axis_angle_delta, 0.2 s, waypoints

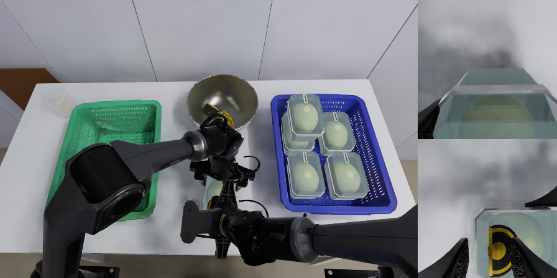R 164 18 98, 40 29 -87, 92 -10 38, 36. L 254 4 44, -11 5 -99, -15 -99 -3, 82. Camera 1 5 728, 50 4 -87, 2 -100 -4

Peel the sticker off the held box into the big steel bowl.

right position: 0.1 -0.4 -0.3; rotation: -0.05 0.66 -0.75 0.7; gripper: 0.0
left position: 0.1 -0.1 -1.2; rotation: -0.97 -0.12 0.19 0.5; gripper: 6.8
